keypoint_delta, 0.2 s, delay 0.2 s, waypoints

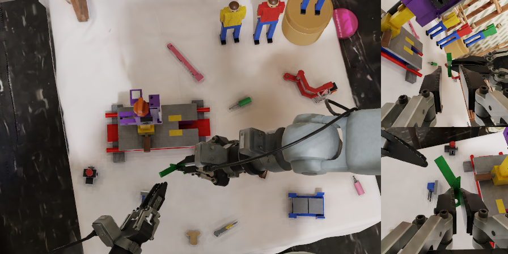R -18 1196 217, -71 70 2, 3 0 100, 10. L -58 1185 174, 44 24 87, 51 -86 -2, 20. Camera 1359, 0 97 24, 100 0 0

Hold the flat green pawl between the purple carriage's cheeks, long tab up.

R500500500502500509501500489 L506503518499505499503497499
